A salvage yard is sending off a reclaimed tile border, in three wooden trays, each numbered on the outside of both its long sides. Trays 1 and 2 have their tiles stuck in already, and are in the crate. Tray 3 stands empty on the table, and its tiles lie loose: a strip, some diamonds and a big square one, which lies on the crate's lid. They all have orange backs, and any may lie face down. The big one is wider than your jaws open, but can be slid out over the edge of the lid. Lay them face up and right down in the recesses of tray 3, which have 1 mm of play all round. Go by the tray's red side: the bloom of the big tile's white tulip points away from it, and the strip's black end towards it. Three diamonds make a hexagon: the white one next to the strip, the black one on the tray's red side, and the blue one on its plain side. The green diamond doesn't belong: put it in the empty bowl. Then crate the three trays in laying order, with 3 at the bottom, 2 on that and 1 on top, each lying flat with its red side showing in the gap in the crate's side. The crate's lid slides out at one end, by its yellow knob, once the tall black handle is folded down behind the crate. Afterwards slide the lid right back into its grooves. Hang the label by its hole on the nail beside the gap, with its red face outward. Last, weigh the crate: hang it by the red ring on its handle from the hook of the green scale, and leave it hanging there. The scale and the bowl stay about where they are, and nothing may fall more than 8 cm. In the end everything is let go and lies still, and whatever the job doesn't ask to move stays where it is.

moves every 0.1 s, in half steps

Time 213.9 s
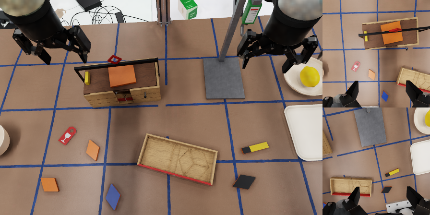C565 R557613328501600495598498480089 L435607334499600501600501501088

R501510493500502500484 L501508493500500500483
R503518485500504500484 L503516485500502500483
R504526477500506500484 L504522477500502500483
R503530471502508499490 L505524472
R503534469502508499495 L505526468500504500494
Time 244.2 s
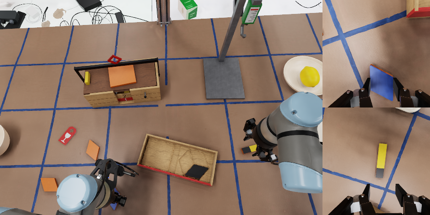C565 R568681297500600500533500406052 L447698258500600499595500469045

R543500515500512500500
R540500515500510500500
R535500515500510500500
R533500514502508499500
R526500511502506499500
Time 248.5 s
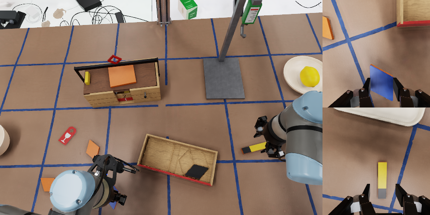C565 R579688300500600500524500403052 L450687259499600500596501471045

L541484516498490501490
L542486518498490501490
L538488516498492501490
L538490516499492503490
L541494516499492503490
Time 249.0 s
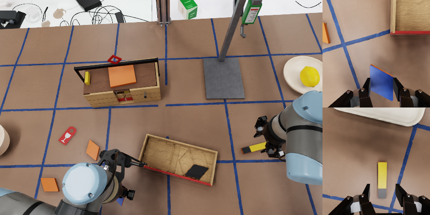C565 R579687301500600500524500403052 L455685262499600499597501475045

L542496518499492503490
L545498519499490503490
L545498521499490503490
L545498521499490503490
L545498521499490503490
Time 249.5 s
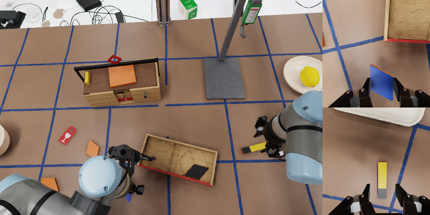C565 R579687301500600500524500403052 L461684264497600498598502479045

L545498521499490503490
L545500521499490503490
L547500520499490503490
L547500520498490501490
L547500520498490501490
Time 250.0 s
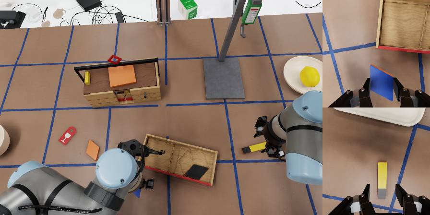C565 R579687301500600500524500403052 L469684267496600498599504485045

L546498518498490501490
L546498518499490503490
L546498518499490503490
L545500519499492503490
L545500519497492504490
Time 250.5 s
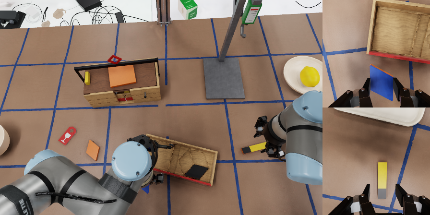C565 R579687301500600500524500403052 L476684270495600497599504490045

L545500519497492504490
L546500518497490504490
L546500518499490503490
L547500520499490503490
L547500520499490503490
